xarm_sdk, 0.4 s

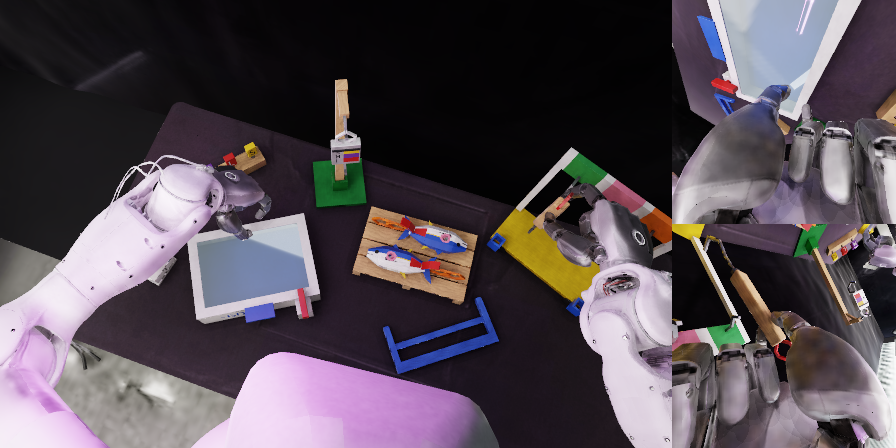R 558 -226 281, 43 50 -75, -86 48 -17, 17, tips -48 -81 193, -46 -107 194, -27 -77 97, -7 -80 91, 11 -88 81. L 450 278 105, -19 -9 -98, 98 -10 -18, 31, tips -49 75 194, -48 114 194, -27 77 97, -6 80 92, 12 87 83. Camera 179 28 1032, 32 10 -94, 28 -96 0
right.set_servo_cartesian([558.0, -226.4, 281.2, -167.3, 39.8, -111.1])
right.set_gripper_position(152)
right.move_thumb(-47.5, -81.0, 193.2)
right.move_index(-45.6, -107.1, 194.3)
right.move_middle(-27.1, -77.3, 96.5)
right.move_ring(-6.6, -80.0, 91.1)
right.move_little(11.0, -88.0, 81.0)
left.set_servo_cartesian([449.6, 278.2, 104.7, -169.7, 6.1, 85.5])
left.set_gripper_position(276)
left.move_thumb(-49.2, 74.6, 193.8)
left.move_index(-47.8, 113.6, 193.8)
left.move_middle(-27.3, 77.1, 97.1)
left.move_ring(-6.4, 80.2, 92.2)
left.move_little(12.0, 87.3, 83.1)

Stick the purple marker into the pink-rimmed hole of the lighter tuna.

right.set_servo_cartesian([557.9, -226.3, 281.2, -167.3, 39.8, -111.0])
right.set_gripper_position(0)
right.move_thumb(-47.6, -80.4, 193.5)
right.move_index(-45.4, -106.7, 194.1)
left.set_servo_cartesian([479.5, 331.3, 121.4, -169.4, -1.1, 93.9])
left.set_gripper_position(295)
left.move_thumb(-49.0, 75.1, 193.6)
left.move_index(-47.6, 112.9, 193.6)
